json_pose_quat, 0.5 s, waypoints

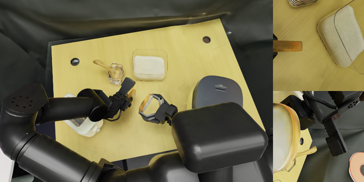R 287 75 239, 69 68 -24, 71 -71 1, 94. L 350 149 153, 35 -35 -87, -71 -71 0, 14. Camera 97 151 1060, 30 -5 -95, -18 -98 0
{"right": {"position": [0.287, 0.075, 0.239], "rotation": [0.231, -0.726, -0.305, -0.572], "gripper": 0.094}, "left": {"position": [0.350, 0.149, 0.153], "rotation": [0.099, 0.892, -0.371, 0.240], "gripper": 0.014}}

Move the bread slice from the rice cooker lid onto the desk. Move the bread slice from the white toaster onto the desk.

{"right": {"position": [0.252, 0.078, 0.136], "rotation": [0.188, -0.742, -0.246, -0.595], "gripper": 0.093}, "left": {"rotation": [0.099, 0.892, -0.370, 0.240], "gripper": 0.011}}
